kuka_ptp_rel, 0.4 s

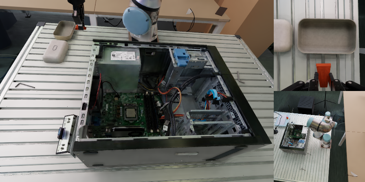R joints -21 -103 147 -134 -90 -199, 320 23 54, 0 0 -100, -2 -100 0, 23. Camera 129 734 483, -12 -59 -80, -99 6 10

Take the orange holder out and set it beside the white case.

PTP_REL {A1 0.15, A2 0.34, A3 -0.27, A4 -0.06, A5 0.00, A6 0.17}
GRIP(8.7)
